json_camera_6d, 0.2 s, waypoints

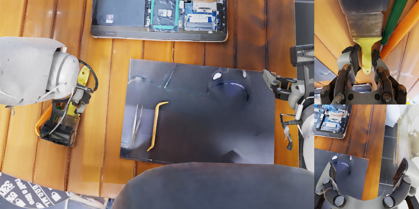R 293 -80 844, -7 -67 73, 99 -11 0, 121. L -204 -11 964, 0 23 97, -96 -26 6, 23. Camera 953, 0 -23 -97
{"right": {"position": [0.293, -0.080, 0.844], "rotation": [-0.080, -0.730, -0.679, 0.994, -0.108, -0.001], "gripper": 0.121}, "left": {"position": [-0.204, -0.011, 0.964], "rotation": [-0.269, 0.937, -0.222, -0.963, -0.262, 0.064], "gripper": 0.023}}

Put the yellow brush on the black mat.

{"right": {"position": [0.293, -0.080, 0.844], "rotation": [-0.080, -0.730, -0.679, 0.994, -0.108, -0.001], "gripper": 0.121}, "left": {"position": [-0.206, -0.015, 0.940], "rotation": [-0.260, 0.940, -0.222, -0.966, -0.253, 0.058], "gripper": 0.000}}
